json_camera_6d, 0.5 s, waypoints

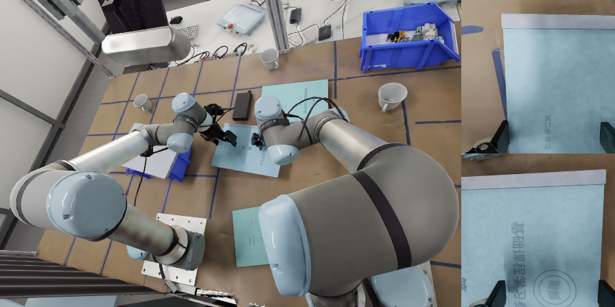R 166 -12 952, 20 39 90, 93 20 -30, 88. L -16 -40 1038, 47 42 77, 83 7 -55, 88. Camera 927, -34 -41 -84
{"right": {"position": [0.166, -0.012, 0.952], "rotation": [0.293, -0.899, 0.326, 0.934, 0.196, -0.298], "gripper": 0.088}, "left": {"position": [-0.016, -0.040, 1.038], "rotation": [0.288, -0.903, 0.319, 0.832, 0.071, -0.550], "gripper": 0.088}}

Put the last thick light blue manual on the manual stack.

{"right": {"position": [0.191, -0.045, 0.957], "rotation": [0.274, -0.901, 0.337, 0.942, 0.181, -0.283], "gripper": 0.088}, "left": {"position": [0.011, -0.068, 1.042], "rotation": [0.275, -0.902, 0.333, 0.833, 0.050, -0.551], "gripper": 0.087}}
